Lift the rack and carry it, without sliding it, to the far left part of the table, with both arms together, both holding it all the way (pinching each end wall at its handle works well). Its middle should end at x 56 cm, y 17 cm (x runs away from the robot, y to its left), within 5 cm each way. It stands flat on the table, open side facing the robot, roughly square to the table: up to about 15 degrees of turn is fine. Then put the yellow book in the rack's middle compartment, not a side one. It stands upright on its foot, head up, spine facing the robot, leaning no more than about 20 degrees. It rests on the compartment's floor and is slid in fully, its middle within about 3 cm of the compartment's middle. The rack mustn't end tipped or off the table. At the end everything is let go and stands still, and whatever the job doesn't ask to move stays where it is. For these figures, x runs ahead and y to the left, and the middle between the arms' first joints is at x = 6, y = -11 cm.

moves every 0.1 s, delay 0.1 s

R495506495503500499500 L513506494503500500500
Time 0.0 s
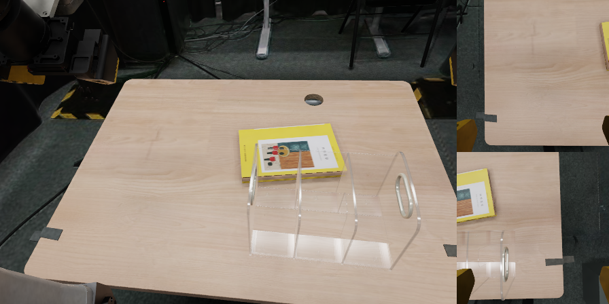C548 R582564333505589544599501487094 L444565348503590544600501491095

R491512491507500499500 L525513487507501499500
R484520483512501498489 L544520478513501498489
R480519481518501497489 L553517475520499497489
R478518483522502496487 L557515478524496496486
R480517486524502496492 L556515483525493495492
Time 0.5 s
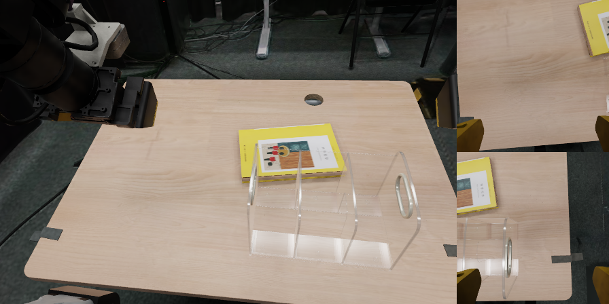C548 R576574325505586550599501489082 L461576337508587548598502481082

R482518490524503497489 L554516487525489494489
R484518490524504497493 L553517489525487492493
R484518490524505498489 L552515489526484490489
R484517489524506498492 L551513489527483488492
R488513490522507499491 L546509492526484488491
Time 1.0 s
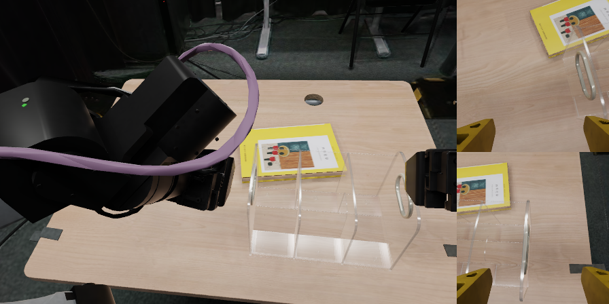C548 R564588314505568573600499494063 L490590322514573567596507473063

R494510492520510500495 L540506495524485487495
R503504496516513500500 L527500500519487488500
R508499499513514501500 L517492502515489488500
R513495501509514501500 L507489505511491490500
R515495501507513501500 L502490505508494493500
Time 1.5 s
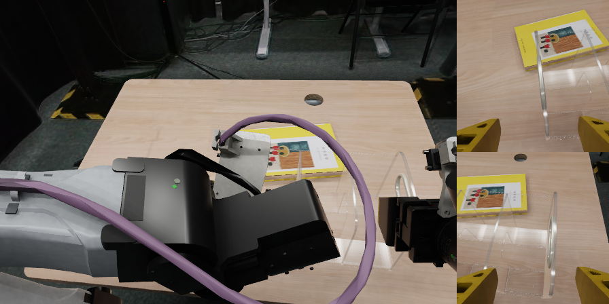C548 R558593310504557582600499496058 L502596319511561579598505482058

R512496501505509501500 L500490505507495496500
R509498500503506501500 L499492505506497497500
R506499500502504500500 L498493504505497499500
R505499500502503500500 L498494504504498499500
R504499500502503500500 L498495503503498500500
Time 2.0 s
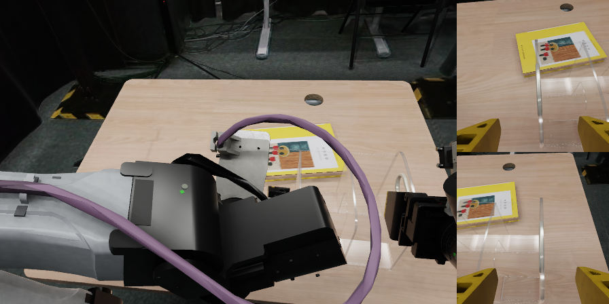C548 R560592311510554584599500488058 L503594320511556582599501486058

R503499500 L499496502
L499497501
hold
hold
hold
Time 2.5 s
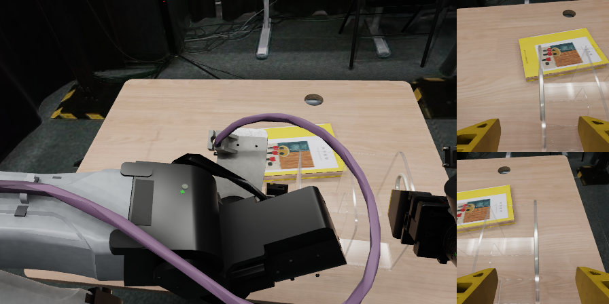C548 R561592311512553584599501486058 L502593320510555583599502487058

hold
L502499499
L502498499
L502499499
hold
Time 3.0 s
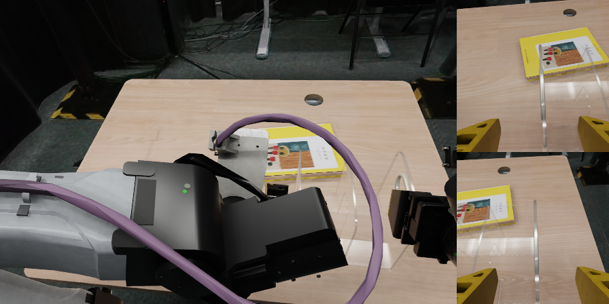C548 R561592311512553584599501486058 L502593320509555583599503487058

hold
hold
R500508505499500500495 L502507504500500499495
R501516509499500500495 L503514508500500499495
R501527516500499500491 L505526515500500500491
R498531522501495501493 L505537519500500501494
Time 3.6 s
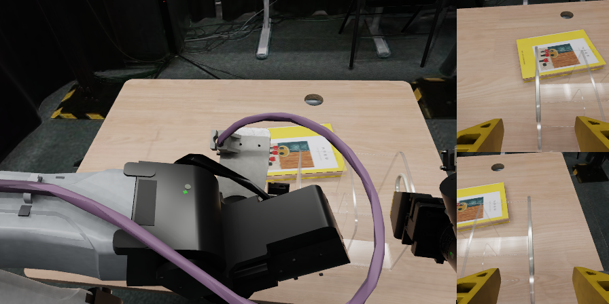C548 R564597312517555582598499480051 L503595322510554584599500488051

R493527524502493502493 L507538519499500501493
R490519525504491502500 L511534516
R486507522505490502500 L511523511499502498500
R487502518505491502500 L509517507499503498500
R490497513504493501479 L506512504499503498479
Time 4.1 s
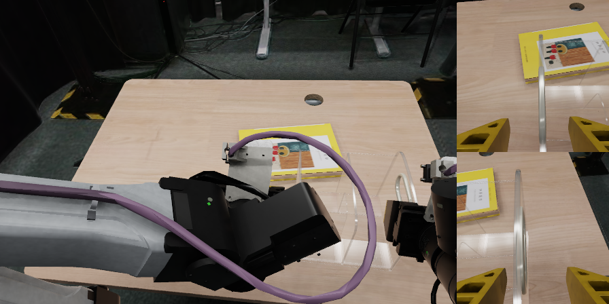C548 R565609317516556582598499481044 L504605328507554584599503490044

R492495509503494501479 L503510502498502499479
R493496506502495501489 L500510501498502500489
R494497505501496501500 L499510500
R494498504500496500500 L499510500498501501500
R495499503500497500500 L498510500497501501500
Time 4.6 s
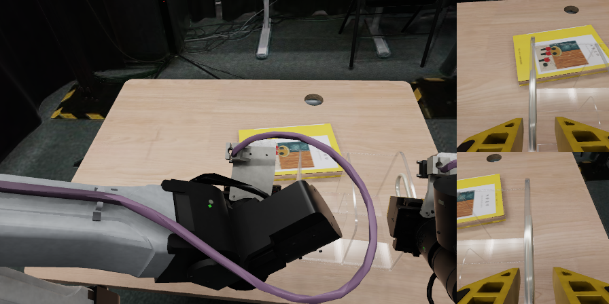C548 R564608319513554583599501484024 L506605328509553584599501489024

R496499503500497500476 L498508500498501501476
R497497502501498500476 L499506500498501501476
R498498501501499500492 L500503500499501501492
R498498501 L501503499
R499498501 L501502499
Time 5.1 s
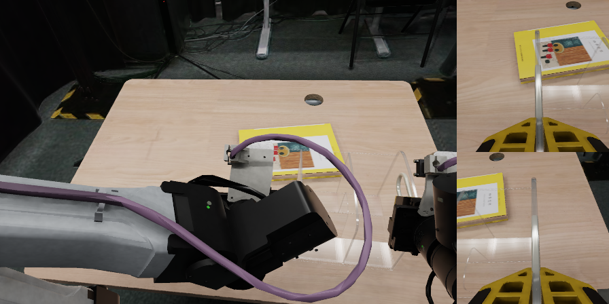C548 R563608320512554583599501485003 L505607329509554584599501489003

R499498501 L501502499
R499489501 L501494499
R499480501 L501485499
R495464505 L497468503
R491449509 L492452507
R476451524504500501498 L477454522
R463461536506500501498 L465462535504501502497
R453477545506501501498 L456477543504501502497
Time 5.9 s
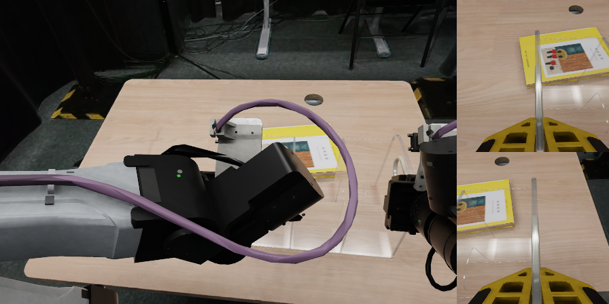C548 R556598325511558581599500487003 L498598333508558581599500490003

R451483549506501501498 L454485547504502501497
R454481550507502499498 L457485550506503500497
R456479551509503498498 L460481553508504499497
R457476551510504498498 L461478554509504499497
R456476552510504498498 L460478554509504499497
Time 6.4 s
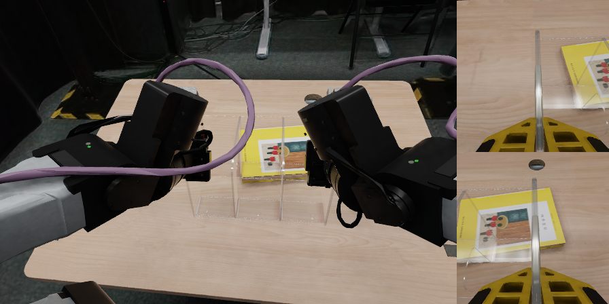C548 R534601344507561579599502490003 L475600350505562578600501492003

R456476552509504497498 L460479555509505498497
R456476552509504497498 L460478556509505498497
R456475552510504498498 L460475557510505499497
R455477552509504499498 L459474557510505500497
R500500500500500500498 L500500500500500500497
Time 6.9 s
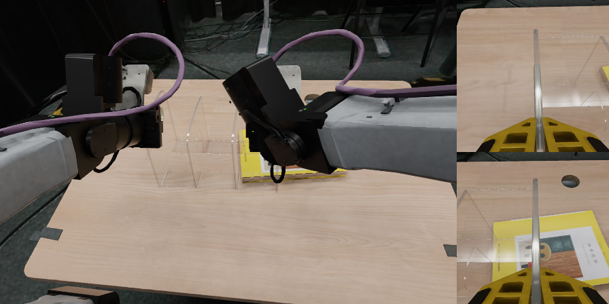C548 R516601359507560580600500491004 L458602368512563577599498487003

R500500500500500500497 L500500500500500500498
R515501481 L512499492500503501498
R507497491 L505499501499503499498
R503498495 L502499502
R503498495 L502499502
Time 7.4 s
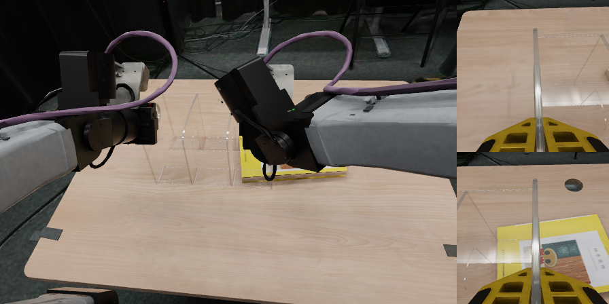C548 R515602361508559581599500490003 L457602367509563577599499489003

R501492497499500499498 L501491505502503500498
R500487499499501498498 L499483508504504500498
R489484510 L490479519506505500498
R479482521500502499498 L481474529508505501498
R467485533 L470473541509504502498
R463487538503502501498 L466473547510505503498
R461490540503502501498 L464474551511505503498
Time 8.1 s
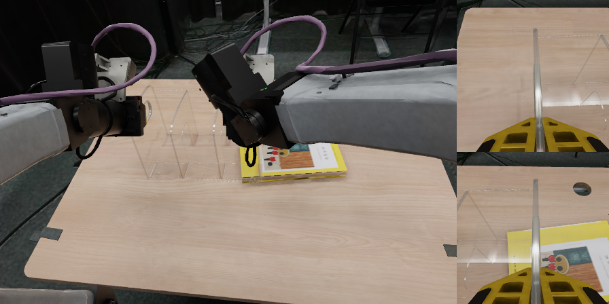C548 R508601366509561579599497490003 L449603373511565575599495489003

R461490540503502500498 L464474551511504503498
R461491539502502500498 L464475551511504503498
R462490539502502499498 L464473552511504503498
R462489539504503501498 L465472553512504503498
R462489538505503502498 L465471553513503504498
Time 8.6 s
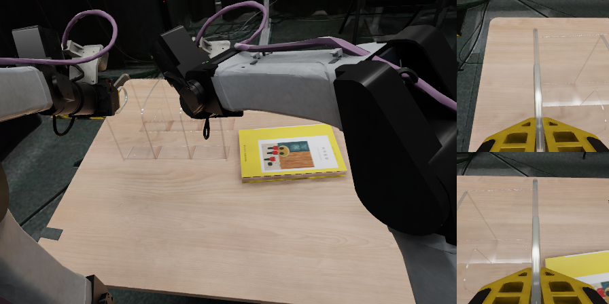C548 R490602383509561579600497491003 L432604389510565575599495490003

R472500527505503503498 L476484541513503503498
R480509517505502503498 L485494531513503503498
R491514507505503503498 L495501521511503503498
R494519503503502502498 L498508516509502502498
R495522500 L499513510507501501498
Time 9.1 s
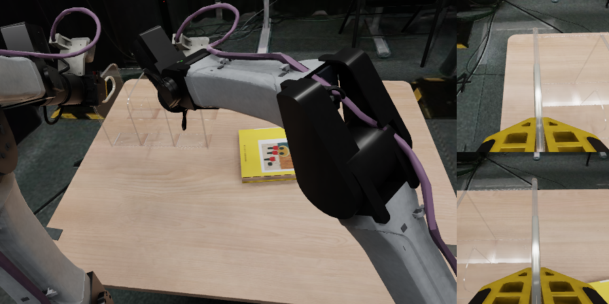C548 R482605392510557581599499488003 L424606400510561579599498489003

R496523497499500500498 L500516507504500500498
R497522496497499499498 L500516504
R499522495496499499498 L501517502
R499520494495499498498 L501517501
R499519494494499498498 L501516501
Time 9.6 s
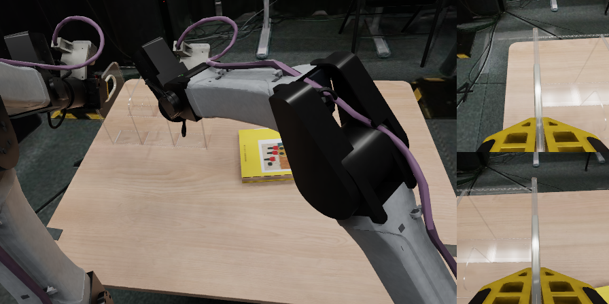C548 R481608393511553584599501487003 L423607401510556582599500487003

R499519494494499498498 L501516500
R499518494494499498498 L501516500497499499498
R499518494494499498498 L501516500497499499498
R499518494494499498498 L501516500497499499498
R500518494494499498498 L501516500497499499498
R500518494494499498498 L501515500497499499498
R500517494494499498498 L501515500497499499497
R500517494495499498498 L501515500497499499498
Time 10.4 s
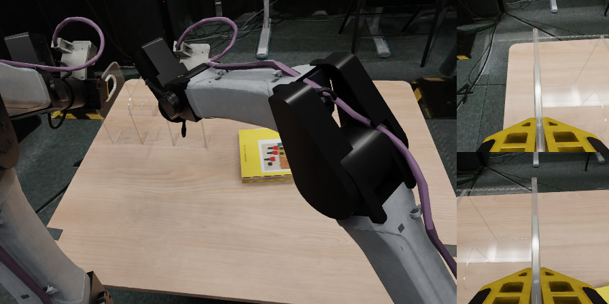C548 R481608393511553584599501486003 L423607402511555583599500487003

R500517494495498498498 L501515499497499499498
R499516495495498499498 L501515499496499499497
R499515495495498498498 L500515498496499499498
R499515495495498498498 L501515498496499499498
R499515495496498499498 L501515498496499499498
R499515495496498499498 L501515498496499499498
R499514495496498499498 L500515498496499499498
R499514495496498499498 L500515498496499499498
R500514495496498499498 L501515498496499499498
R499514495496498499498 L501515498496499499498
R499515495496498498498 L501515498496499499498
R500514495496498499498 L501515498496499499498
R499514495496498499498 L501515498496499499498
R500512491496498499522 L503512499496499499521
R501509487496498499522 L504508499496499499521
